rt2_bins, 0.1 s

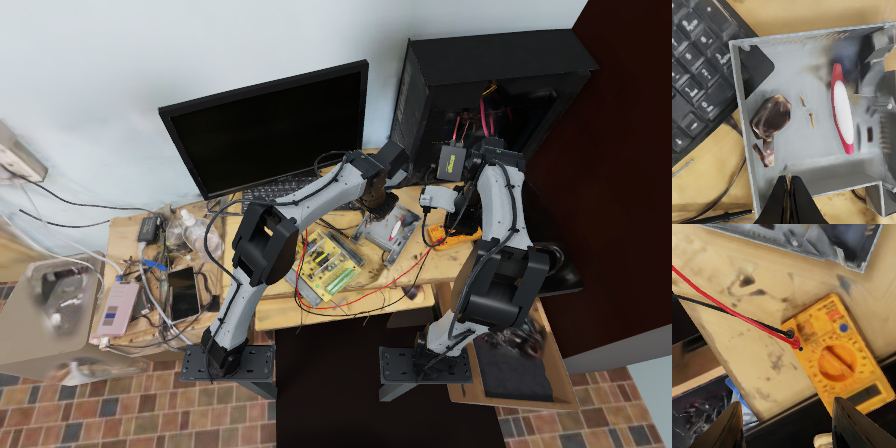R 291 -292 162, 8 7 -99, 96 -28 6, 44. L 366 -125 121, 28 -23 -93, -63 -77 1, 3. Camera -145 -8 893, 51 -1 -86, 1 -100 2

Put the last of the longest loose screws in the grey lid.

0 128 128 128 128 128 128 141 132 119 123 126 126 128 255
